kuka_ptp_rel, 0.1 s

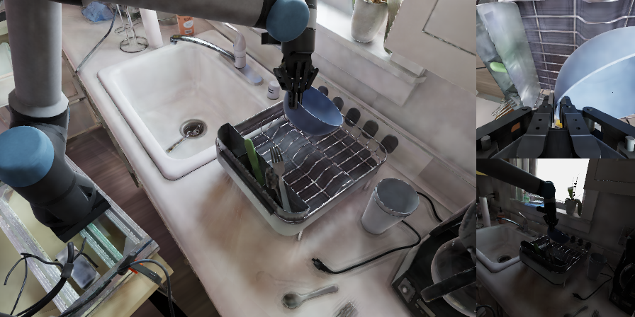R joints -215 -65 82 -96 -125 -106, 499 -354 220, -45 -39 -80, 88 -34 -33, 6. Camera 5 -588 683, 47 39 -79, 64 -77 0

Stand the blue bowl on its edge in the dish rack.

PTP_REL {A1 -1.50, A2 -0.93, A3 0.38, A4 -1.52, A5 5.00, A6 5.39}
GRIP(0.0)
